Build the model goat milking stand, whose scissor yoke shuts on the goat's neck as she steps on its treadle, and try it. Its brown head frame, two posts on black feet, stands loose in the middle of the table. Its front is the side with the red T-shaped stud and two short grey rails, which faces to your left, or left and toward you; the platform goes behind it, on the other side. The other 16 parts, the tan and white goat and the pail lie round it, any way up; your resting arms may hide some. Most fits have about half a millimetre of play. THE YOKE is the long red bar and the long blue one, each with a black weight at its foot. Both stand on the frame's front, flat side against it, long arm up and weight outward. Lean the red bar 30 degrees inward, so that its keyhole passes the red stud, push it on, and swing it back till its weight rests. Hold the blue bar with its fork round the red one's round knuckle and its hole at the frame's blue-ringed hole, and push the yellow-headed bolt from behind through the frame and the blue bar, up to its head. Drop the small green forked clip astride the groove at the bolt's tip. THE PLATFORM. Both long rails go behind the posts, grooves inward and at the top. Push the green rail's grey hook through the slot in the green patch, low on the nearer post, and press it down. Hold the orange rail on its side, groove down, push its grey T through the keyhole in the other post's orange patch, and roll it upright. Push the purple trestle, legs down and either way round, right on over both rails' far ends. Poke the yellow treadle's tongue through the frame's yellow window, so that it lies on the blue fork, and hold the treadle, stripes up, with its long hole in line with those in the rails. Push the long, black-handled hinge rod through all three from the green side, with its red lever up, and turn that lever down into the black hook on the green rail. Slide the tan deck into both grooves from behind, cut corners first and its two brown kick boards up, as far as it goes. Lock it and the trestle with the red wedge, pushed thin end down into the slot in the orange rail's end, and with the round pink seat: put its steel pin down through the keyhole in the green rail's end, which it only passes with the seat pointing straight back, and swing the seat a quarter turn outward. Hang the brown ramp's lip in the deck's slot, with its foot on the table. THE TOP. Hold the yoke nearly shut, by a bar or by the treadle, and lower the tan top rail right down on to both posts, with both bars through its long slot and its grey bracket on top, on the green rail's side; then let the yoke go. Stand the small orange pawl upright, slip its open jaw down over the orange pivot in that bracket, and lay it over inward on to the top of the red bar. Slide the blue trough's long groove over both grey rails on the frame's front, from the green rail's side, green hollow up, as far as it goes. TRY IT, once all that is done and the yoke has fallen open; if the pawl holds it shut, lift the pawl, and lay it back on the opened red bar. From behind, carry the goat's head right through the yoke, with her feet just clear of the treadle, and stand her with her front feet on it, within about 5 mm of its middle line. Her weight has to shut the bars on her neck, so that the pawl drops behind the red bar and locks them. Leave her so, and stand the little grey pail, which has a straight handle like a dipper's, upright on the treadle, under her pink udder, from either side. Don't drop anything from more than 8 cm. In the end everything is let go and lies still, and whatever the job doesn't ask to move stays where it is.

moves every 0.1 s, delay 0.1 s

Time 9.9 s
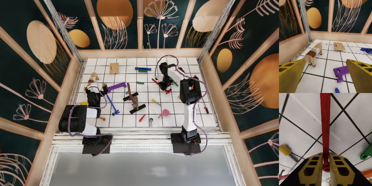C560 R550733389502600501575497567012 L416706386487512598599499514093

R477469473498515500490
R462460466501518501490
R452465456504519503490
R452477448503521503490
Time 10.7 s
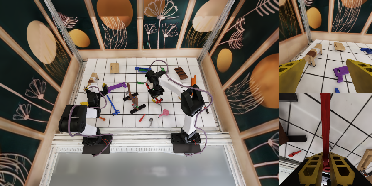C560 R528723360503600500589497546012 L416706386487512598599499514093

R485529474502511504490
R494527484501506502490
R495517497501504503490
R495509502502502503490
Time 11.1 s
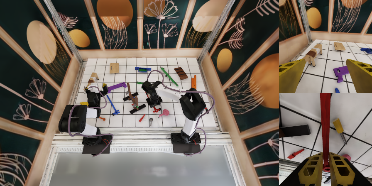C560 R526731348505600498592496539012 L416706386487512598599499514093

R492504504502501504490
R493503503502501503490
R494503502501501503490
R495503502501501503490
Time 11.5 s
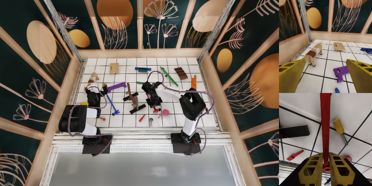C560 R525732349504600499592497538012 L416706386487512598599499514093

R496503501
R497503500
R497501500
R498500500
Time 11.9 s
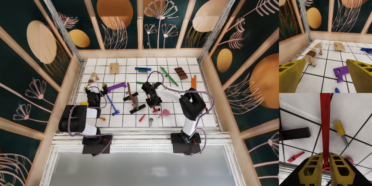C560 R525733349502600500593498538012 L416706386487512598599499514093

hold
hold
hold
hold
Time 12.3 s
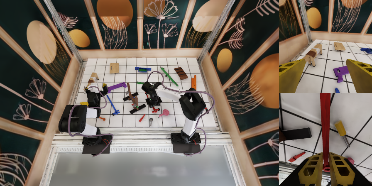C560 R524733349501600500593499537012 L416706386487512598599499514093

R497506501501500500490
R494512503502501501490
R494518500
R495523498
R498521498500500499490
R500519499499500498490
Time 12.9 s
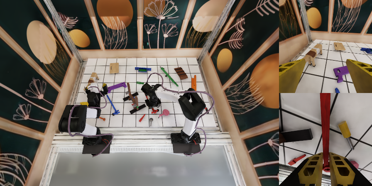C560 R523736349499600502593500537012 L416706386487512598599499514093

R501518500498500497490
R502518499498500497490
R503516498498500497490
R504513498498500497490
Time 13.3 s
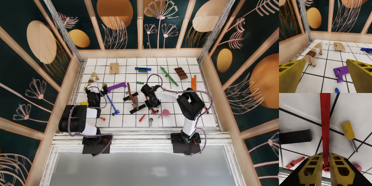C560 R522738349499600502593500537012 L416706386487512598599499514093

R503511498498500497490
R503511498498500497490
R503511498498500497490
R503511498498500497490
R503509498498500497490
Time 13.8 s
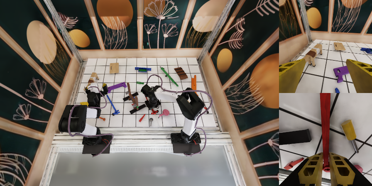C560 R522740348500600502593500537012 L416706386487512598599499514093

R503505499
R501502500
hold
hold
